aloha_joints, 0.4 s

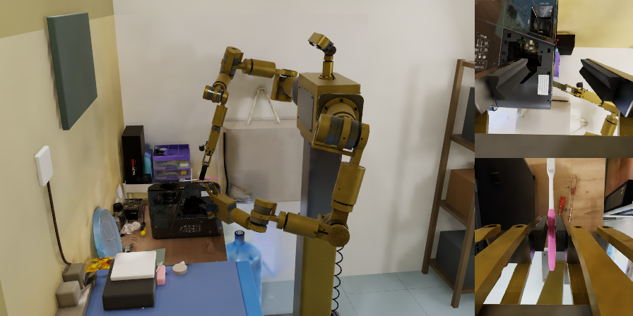R joints 10 89 -20 -63 92 68 82, 480 -78 208, 30 13 -95, -2 -99 -15, 11. L joints 79 79 -93 -92 -83 51 -22, 493 185 236, 49 -87 -7, 4 -5 100, 75. Camera 510 1777 972, -10 -93 -34, -99 10 0
[1.379, 1.379, -1.624, -1.607, -1.442, 0.894, -0.376, 0.82, 0.182, 1.554, -0.343, -1.108, 1.607, 1.179, 1.425, 0.12]

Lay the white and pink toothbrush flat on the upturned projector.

[1.379, 1.379, -1.624, -1.607, -1.442, 0.894, -0.376, 0.83, 0.365, 1.531, -0.344, -1.187, 1.753, 1.142, 1.290, 0.04]
